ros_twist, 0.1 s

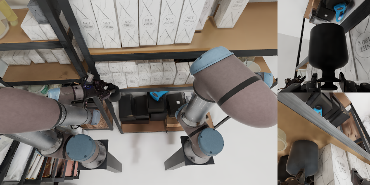R 416 -419 74, 56 57 -61, -69 72 5, 87. L 334 180 120, 40 -81 -43, 90 44 0, 46. Camera -147 26 876, 50 0 -86, -4 -100 -2

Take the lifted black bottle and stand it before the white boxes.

right_twist: {linear: {x: 0.055, y: -0.056, z: 0.002}, angular: {x: 0.03, y: -0.08, z: 0.27}}
right_gripper: {position: 0.088}
left_twist: {linear: {x: 0.011, y: 0.284, z: 0.019}, angular: {x: 0.00, y: 0.00, z: 1.06}}
left_gripper: {position: 0.025}
